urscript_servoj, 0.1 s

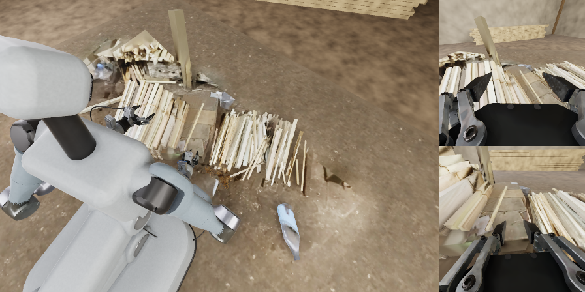R joints -55 59 -45 87 33 13 46, 414 -36 148, 89 22 -39, 26 -97 4, 39. L joints 102 -70 -32 -128 -15 11 -3, 423 222 396, 96 -13 -25, -14 -99 -2, 101. Camera -112 -439 1290, 46 21 -86, 41 -91 0
servoj([-0.9590, 1.0291, -0.7778, 1.5245, 0.5783, 0.2271, 0.8111]) # right
rq_move(156) # right
servoj([1.7873, -1.2282, -0.5669, -2.2374, -0.2623, 0.1906, -0.0498]) # left
rq_move(0) # left

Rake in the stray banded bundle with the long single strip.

servoj([-0.9678, 0.9230, -0.7778, 1.5816, 0.6032, 0.2337, 0.7606]) # right
rq_move(115) # right
servoj([1.7880, -1.2187, -0.5625, -2.2374, -0.2672, 0.1885, -0.0572]) # left
